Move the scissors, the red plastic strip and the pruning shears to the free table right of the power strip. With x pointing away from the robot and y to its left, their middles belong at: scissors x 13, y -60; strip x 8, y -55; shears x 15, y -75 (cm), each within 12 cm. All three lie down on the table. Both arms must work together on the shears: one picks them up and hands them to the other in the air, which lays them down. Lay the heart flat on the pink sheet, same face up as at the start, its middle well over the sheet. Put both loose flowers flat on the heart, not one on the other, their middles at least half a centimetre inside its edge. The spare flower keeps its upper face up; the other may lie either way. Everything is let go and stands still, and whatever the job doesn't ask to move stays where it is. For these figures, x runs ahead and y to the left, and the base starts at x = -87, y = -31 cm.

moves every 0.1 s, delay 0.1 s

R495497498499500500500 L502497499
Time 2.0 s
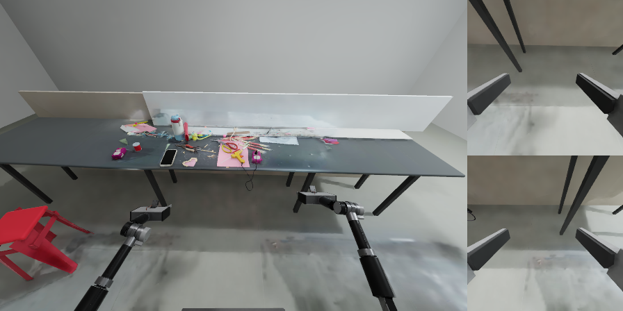C539 R604688397499567574600501500082e610652253 L399697381501565576600500499082e393655235 E500539

R486496494498500500500 L507495497498500500500
R473488490496499500500 L511489494495500500500
R463482486493499500500 L515482493494501499500
R454475484492500500500 L520474491493501499500
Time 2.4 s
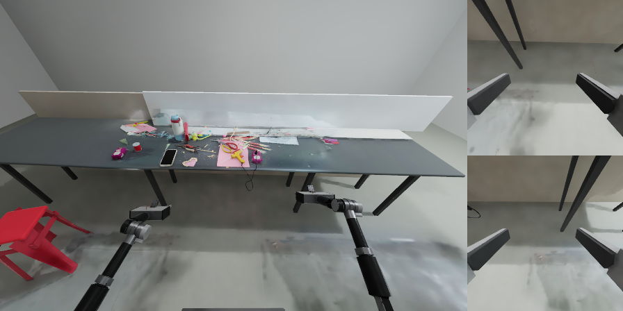C539 R598685394499571571600501500082e606652254 L401694379499569573600500500082e394655236 E500539

R447471482491499500500 L523468489491500500500
R445471481491499500500 L526463489490500500500
R444470480491499500500 L527461489490501500500
R443469480491499500500 L529459489490501499500
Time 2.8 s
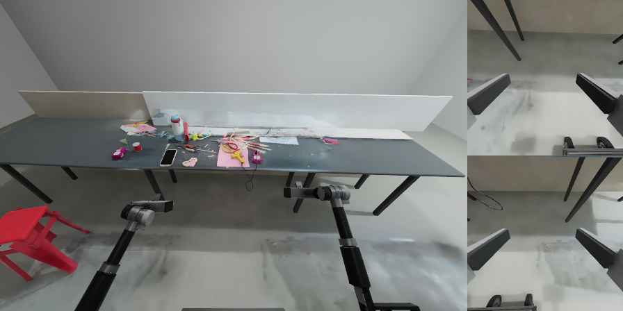C539 R577673385500580559600501499082e593650261 L409680373499579561600501501082e399654246 E500539

R443469482492499501500 L527460488490500499500
R444468482492499501500 L527459490490500499500
R444468481491499500500 L528459490490501500500e513485546
R445468481491499500500 L527460489490501500500e509483546
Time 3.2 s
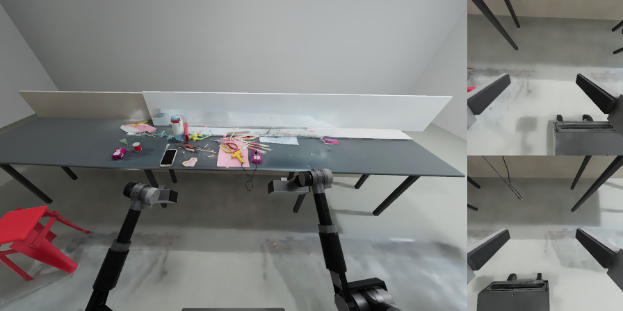C539 R552658375500589546600501499082e577643273 L421661367499589545600500501082e409649265 E500539

R444468481491499500500e472477530 L527459489490501500500
R445469481491499500500e477475530 L525462490490500500500
R446468482492498499500 L524463491491500500500
R448470481492498500500 L522467491493501500500e508478534
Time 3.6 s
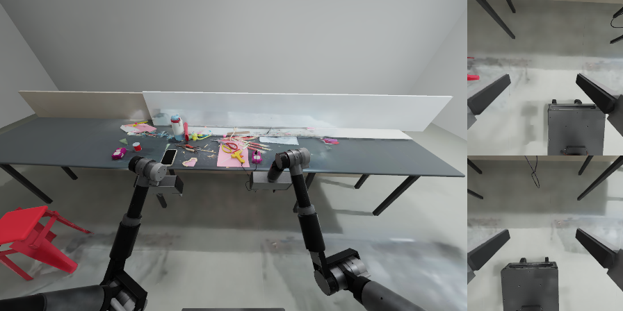C539 R533647367499594534600501499082e566634284 L429647362499595532600501501082e415642280 E500539

R451472482492499500500e477471523 L520472493494501499500e501480530
R460478486494499500500e488475523 L513479495495500500500
R471481492497499499500 L511483496496500500500
R480489492497500499500 L509489496497501500500
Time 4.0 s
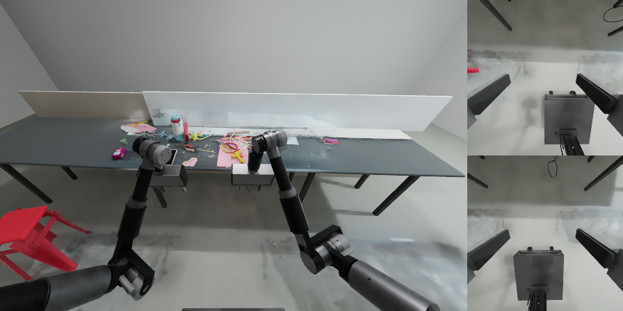C539 R515636361499597523600501500082e557624292 L436636359500597524600500501082e418634291 E500539

R486493494498499500500e502491511 L506494498498501500500e491494510
R493497497e507495510 L503498498e488497508
hold
R499502499
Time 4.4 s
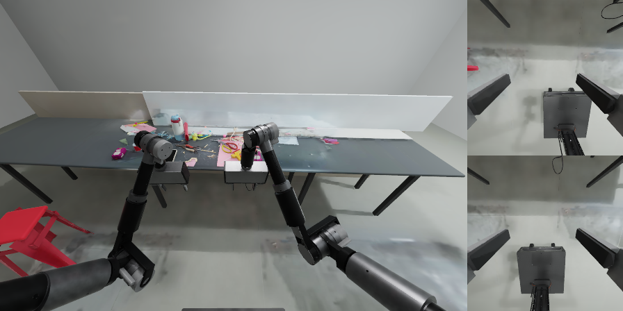C539 R510633359499598521600501500082e555620296 L438634359501598521600499501082e417631295 E500539

R499502499
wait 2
B505501499
B510501499
B515502500
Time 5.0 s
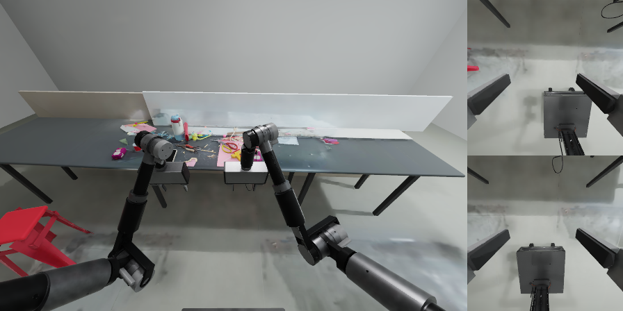C539 R510633359499598521600501500082e555620296 L438634359500598521600500500082e417631295 E500539

B518502500
B519503500
B519503500
B519503500
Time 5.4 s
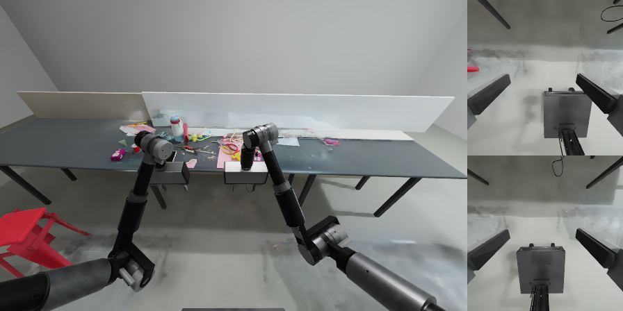C539 R510636358499598521600501500082e555623295 L438637359500598521600500500082e417635295 E500539

B519503500
B519503500
B519503500
B519502500
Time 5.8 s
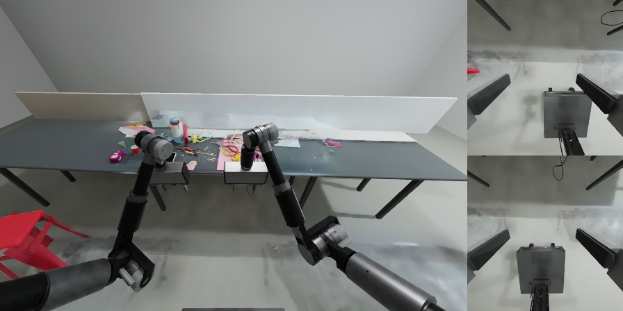C540 R511639355499598521600501501082e557625292 L439639354500598521600500501082e419637291 E500539

B519502500
B519502500
B520503500
B520503500
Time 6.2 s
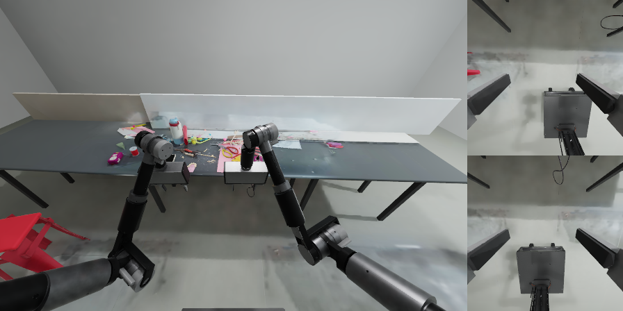C539 R510635360499598521600501502082e555622297 L438636359500598521600500501082e418633295 E500539

B520503500
B519503500
B519503500
B519503500
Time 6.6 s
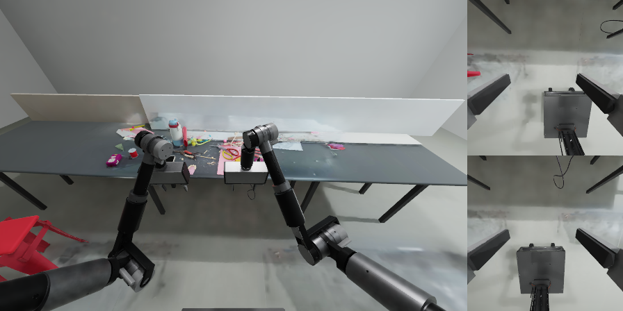C539 R509637359499598521600501500082e554624296 L437638359500598521600500500082e416635295 E500539

B519503500
B519503500
B519503500
B519503500
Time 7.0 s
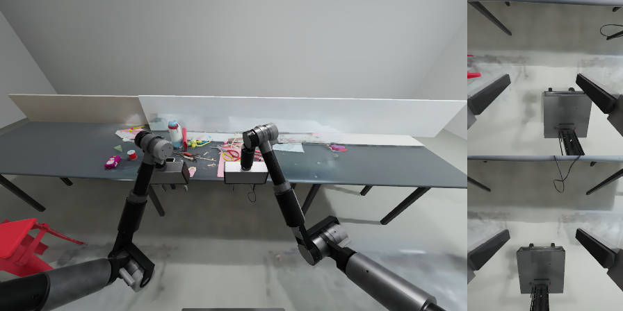C539 R509639358499598521600501501082e555626295 L437640357500598521600500501082e417637293 E500539

B519503500
B520503500
B520503500
B520503500
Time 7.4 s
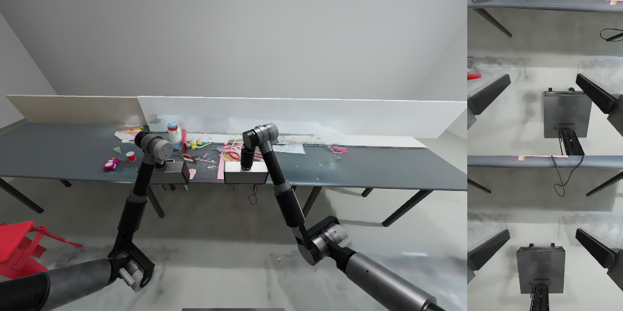C539 R512635365499598521600501499082e557622301 L441636365501598521600500499082e419634302 E500539

B519502500
B519502500
B519502500
B519503500
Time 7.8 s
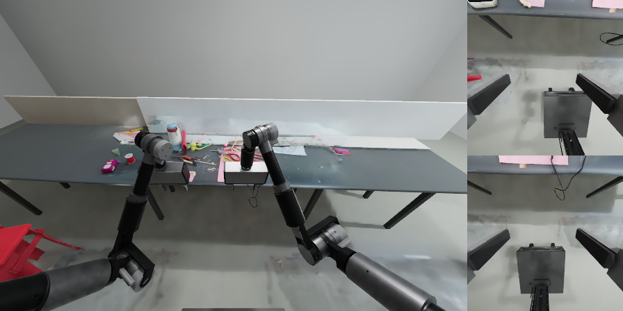C540 R509635357499598521600501500082e554622294 L438636357500598521600500500082e417634293 E500539

B519503500
B519503500
B519503500
B519503500
